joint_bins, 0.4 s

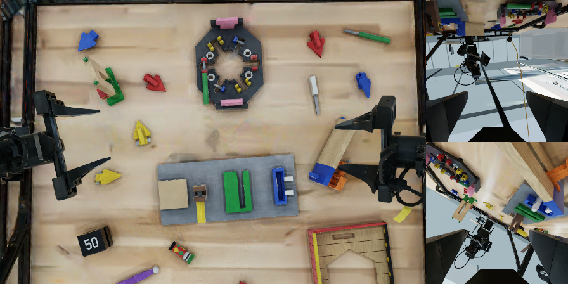R joints -8 24 12 -17 -2 -34, 31 -220 131, 9 86 -50, -87 -18 -47, 80. L joints 10 6 1 0 -2 4, 51 218 184, 22 -97 -8, 98 21 7, 80. Camera 3 -4 870, 5 3 -100, 0 -100 -3

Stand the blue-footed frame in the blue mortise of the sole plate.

103 181 151 101 88 49 255 128 128 128 128 128 128 255
